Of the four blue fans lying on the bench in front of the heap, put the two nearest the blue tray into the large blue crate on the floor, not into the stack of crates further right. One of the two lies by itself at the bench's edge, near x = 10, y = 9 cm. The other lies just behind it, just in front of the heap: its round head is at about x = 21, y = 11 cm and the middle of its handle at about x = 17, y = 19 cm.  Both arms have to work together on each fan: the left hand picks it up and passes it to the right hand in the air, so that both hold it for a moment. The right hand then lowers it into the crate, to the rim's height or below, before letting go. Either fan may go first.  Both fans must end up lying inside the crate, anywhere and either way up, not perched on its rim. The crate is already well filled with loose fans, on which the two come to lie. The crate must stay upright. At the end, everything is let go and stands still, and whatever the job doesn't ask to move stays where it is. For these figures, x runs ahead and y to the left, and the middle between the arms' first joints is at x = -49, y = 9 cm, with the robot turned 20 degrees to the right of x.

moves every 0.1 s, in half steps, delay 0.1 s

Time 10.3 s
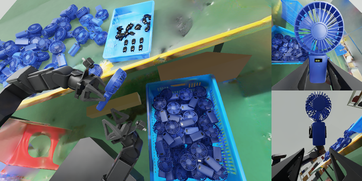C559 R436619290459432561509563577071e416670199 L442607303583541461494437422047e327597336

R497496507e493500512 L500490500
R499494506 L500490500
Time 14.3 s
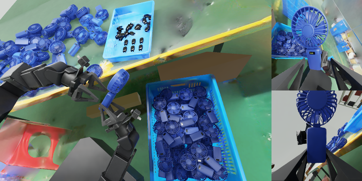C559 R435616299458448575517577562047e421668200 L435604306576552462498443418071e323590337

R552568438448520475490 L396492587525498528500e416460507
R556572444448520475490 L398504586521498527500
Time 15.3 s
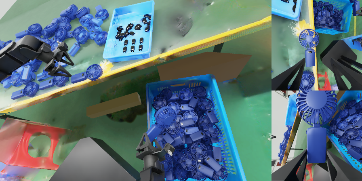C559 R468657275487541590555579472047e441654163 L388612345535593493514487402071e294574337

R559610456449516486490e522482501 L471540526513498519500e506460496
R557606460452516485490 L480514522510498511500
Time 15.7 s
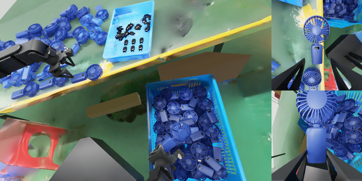C559 R482683263506575565556552435047e447650162 L383621350521598502514499401071e295569337

R560600468449516482490 L494500508e501466494
R549602469448516484490 L494500508e503460493
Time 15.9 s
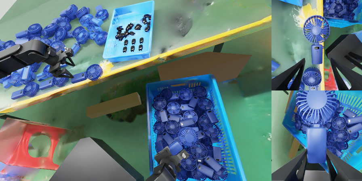C559 R489693259516585550555535424047e450648166 L383621350521598502514499401071e295568336

R544600474450518484490 L491494511
R525576489465512491490 L498502504
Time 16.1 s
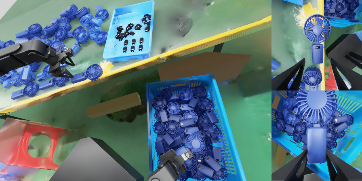C559 R496702254526591531550515415047e452647171 L382621351521598503514500401071e295565336

R500556504477506497490
R497528507488502497490 L497504501e504474495
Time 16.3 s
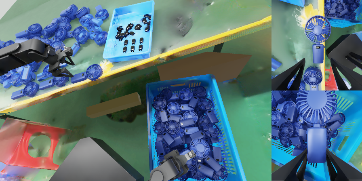C559 R499709252529593521547505412047e454647175 L382620351521598504514501401071e295564336

R495508515 Le504474495
R495498515 L496494505
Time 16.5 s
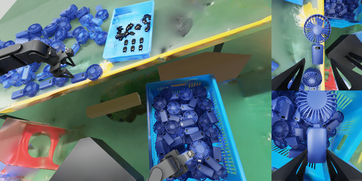C559 R499712251530594515546499411047e454648178 L382622351521598503515500401071e295563336

R493498516 L503496499
R493498516
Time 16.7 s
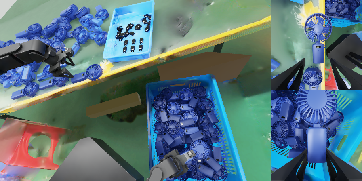C559 R499712251530594515546499411047e454648178 L381621351520598503515500401071e295562335

R494500515
R496500509
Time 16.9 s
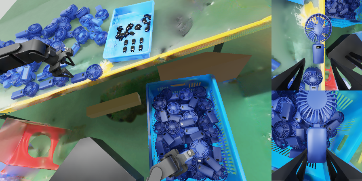C559 R499712252530594516546500411047e454648178 L382621352521598503515500401071e295562335

R498500504
hold
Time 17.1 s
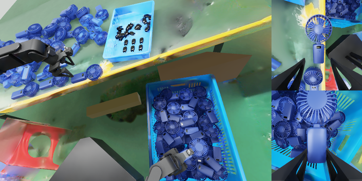C559 R498712253530594516546500411047e453648179 L382621352521598504515501401071e295562335

hold
hold
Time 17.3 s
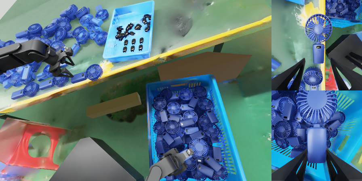C559 R498712253530594516546500411047e453648179 L382621352521598504515500401071e295562335

hold
R505514498 L503510497
R509526495 L506520496
R514556484 L510544493
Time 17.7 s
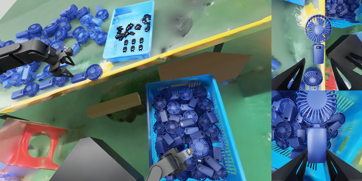C559 R499713253531593517547500412047e453648179 L382621352522598504515500401071e295562335

R520578478 L512562492499498502500
R513590475498504505490 L511576490
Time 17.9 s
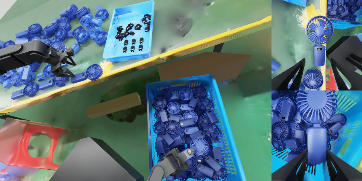C559 R501718253532593518549500413047e453649181 L383624353523597505517501401071e296563336

R513588475498504505490 L516568488
R508568482498506505490 L516550489e528514506
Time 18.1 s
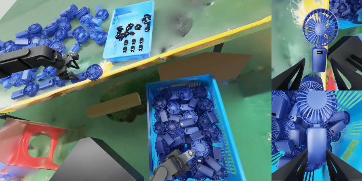C559 R502725252532593518549500413047e452650183 L383630352522597504518500402071e297565336

R505552483496506505490 L511540496
R501534487 L507528499
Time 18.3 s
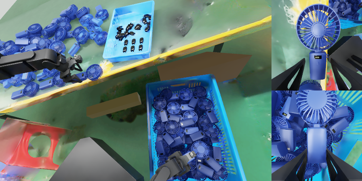C559 R503733250531594516548499413047e451651187 L384635351522597504517500401071e299567337

R501520494 L507522499
R499510497501504503526 L506518496499502502460
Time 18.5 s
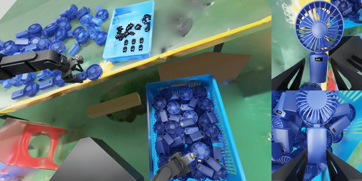C559 R504736249531594515548498412047e451651189 L385637351522598504517500401071e300567337

R497502501502504501526 L506514496499502502460
R497502501502502501523 L506510496499502502460
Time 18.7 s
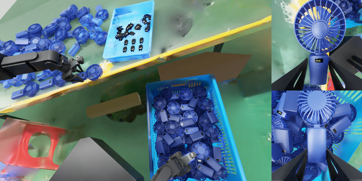C559 R504736250531594516548499412057e451651189 L385637352522598504517500401052e300567337

R495504498501500503505 L506510496499502502460
R493506495 L506508496499502502460
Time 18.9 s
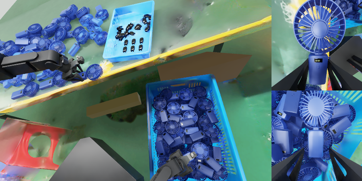C559 R504736250532594516548498412071e451651189 L385637352522598503517500401047e301568337

R495506496 L507508494499502502460
R495506496 L504508495
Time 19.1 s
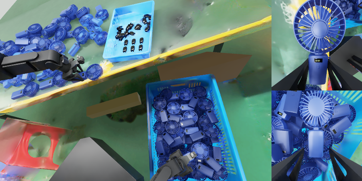C559 R504736250532594516548499412071e451651189 L385637352522598504517500401047e301568337

R493486497 L502490495
R489468500 L500472496
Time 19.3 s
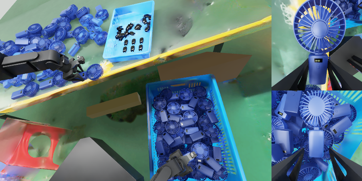C559 R504736250531594516548499412071e451651189 L386637352522598503517500401047e301568337

R483422510511496500500 L503426497
R478396499516494503500 L505386498500500496490
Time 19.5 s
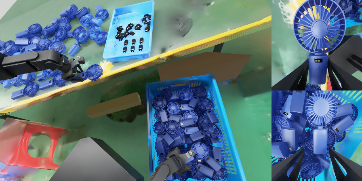C559 R500732253529594517547501412071e451651187 L384636351519598502517499401047e301567337

R478374499534488506500 L527354492496500479490
R469366515550482511500 L539354480489498471490
